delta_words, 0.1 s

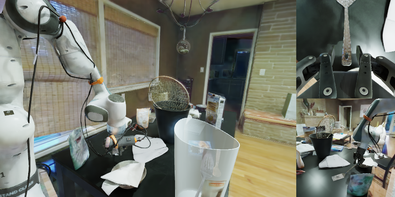R -164 463 700, -8 96 26, 95 0 32, 45. Camera 547, 0 21 98, 100 -2 0

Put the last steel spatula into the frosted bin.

R right 2 down 11 away 9 tipaway 0 close 1
